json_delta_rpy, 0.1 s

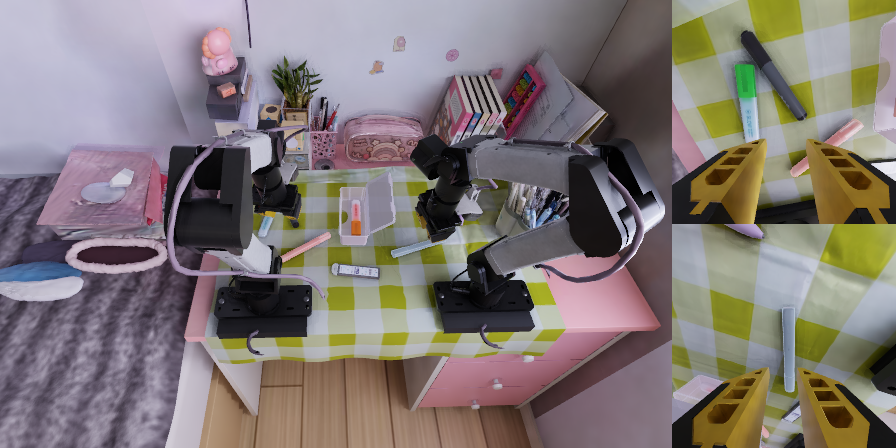R 151 -139 60, 9 6 -99, -95 -29 -11, 26. L 206 201 67, 18 -9 -98, -22 -98 5, 39. Camera -382 90 743, 63 -2 -77, -3 -100 0

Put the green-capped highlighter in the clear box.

{"right": {"grip": 0.27}, "left": {"position": {"x": -0.2, "y": 2.4, "z": -0.4}, "rotation": {"roll": 0.2, "pitch": -0.2, "yaw": -0.1}, "grip": 0.43}}
